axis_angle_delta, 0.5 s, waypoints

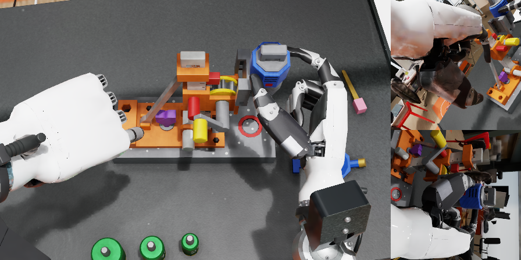R 390 -91 218, 78 59 23, 59 -80 6, 42, tips 11 75 185, 0 133 184, -11 82 116, -28 85 117, -46 87 119. L 313 113 216, 25 2 -97, -32 94 -6, 59, tips 6 -64 187, -4 -142 182, -16 -83 118, -33 -83 117, -51 -87 118. Camera 94 36 769, 39 -5 -92, -14 -99 0

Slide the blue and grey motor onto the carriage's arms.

right position: 0.0 0.2 -0.4; rotation: -0.09 -0.06 0.99 0.5; gripper: 0.0; thumb: 0.0 0.0 0.0; index: 0.0 0.0 0.0
left position: 0.1 0.0 0.1; rotation: -0.17 -0.96 0.23 0.1; gripper: 6.6; thumb: 0.0 -0.1 0.0; index: 0.0 0.0 0.0
